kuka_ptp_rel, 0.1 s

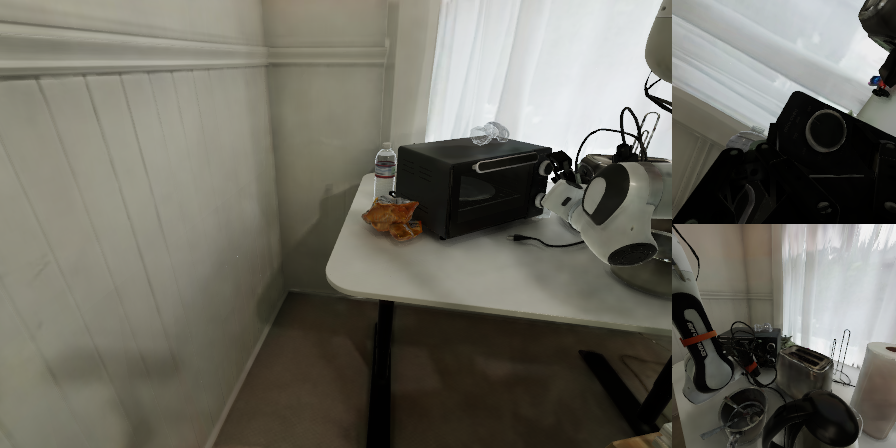R joints 23 34 -12 -142 -148 86 66, 613 -22 169, 94 -30 17, 0 -49 -87, 68. Camera -93 667 416, 88 -15 -45, -17 -98 -1

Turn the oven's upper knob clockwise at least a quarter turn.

PTP_REL {A1 0.65, A2 0.17, A3 -0.78, A4 0.42, A5 0.07, A6 0.57, A7 0.18}
GRIP(68.3)
